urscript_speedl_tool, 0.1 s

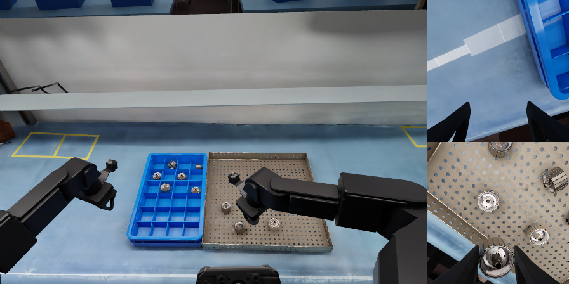R 96 724 450, -6 100 7, 76 0 65, 36. L -367 712 488, 2 100 5, 91 0 -41, 58. Camera 843, -2 68 73, 100 3 0

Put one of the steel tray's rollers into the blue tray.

speedl(in_tool([0.203, -0.195, 0.013, 0.10, 0.01, -1.27]), a=5) # right
rq_move(255) # right
speedl(in_tool([0.000, 0.000, 0.000, 0.00, 0.00, 0.00]), a=5) # left
rq_move(102) # left
